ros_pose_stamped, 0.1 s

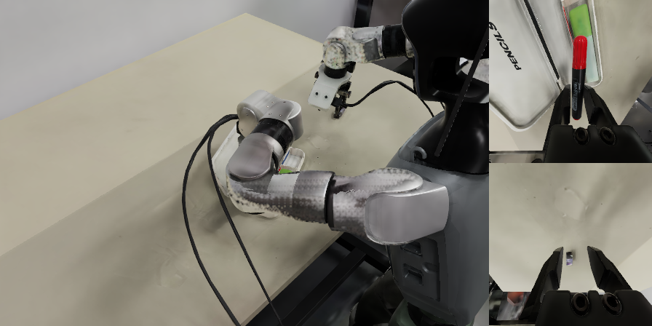R 339 -234 62, 11 -12 -99, 96 26 7, 34. L 296 53 61, 6 -7 -100, -100 -5 -6, 17. Camera -132 557 677, 51 -56 -65, -74 -68 0
right_pose: {position: {x: 0.3391, y: -0.2341, z: 0.0623}, orientation: {x: 0.609, y: 0.789, z: -0.016, w: 0.081}}
right_gripper: {position: 0.0340}
left_pose: {position: {x: 0.2964, y: 0.0533, z: 0.0605}, orientation: {x: 0.722, y: -0.690, z: 0.046, w: 0.002}}
left_gripper: {position: 0.0172}

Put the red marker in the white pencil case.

right_pose: {position: {x: 0.3518, y: -0.2934, z: 0.0631}, orientation: {x: 0.616, y: 0.781, z: -0.011, w: 0.096}}
right_gripper: {position: 0.0333}
left_pose: {position: {x: 0.3254, y: 0.0146, z: 0.0642}, orientation: {x: 0.802, y: -0.594, z: 0.061, w: -0.030}}
left_gripper: {position: 0.0000}
